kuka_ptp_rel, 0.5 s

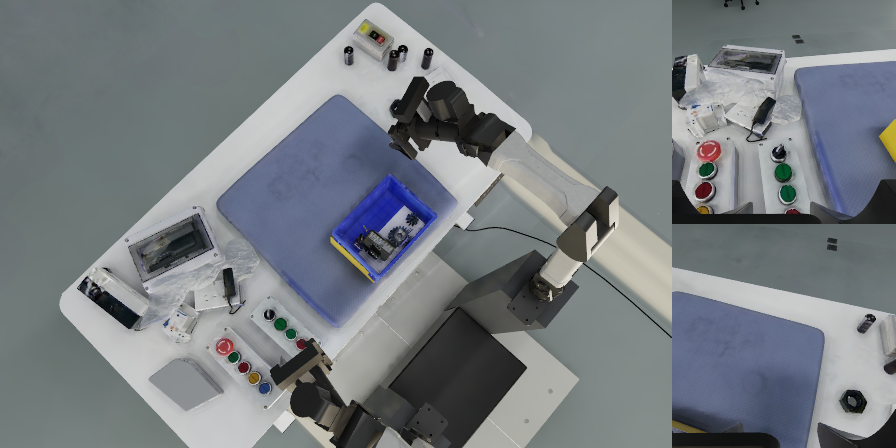R joints -2 103 95 -33 -12 -12, 485 -235 217, 75 19 -64, 26 -97 2, 66. L joints 12 62 47 -17 19 11, 329 271 189, 85 -15 -50, -17 -98 0, 51. Camera 268 211 1292, 16 -17 -97, -73 -68 0

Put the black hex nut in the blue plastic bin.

R: PTP_REL {A1 -12.17, A2 20.01, A3 14.62, A4 -1.97, A5 -9.61, A6 -13.38}
R: GRIP(67.0)
L: PTP_REL {A1 -0.06, A2 -0.01, A3 0.09, A4 0.12, A5 -0.12, A6 0.00}
L: GRIP(50.2)
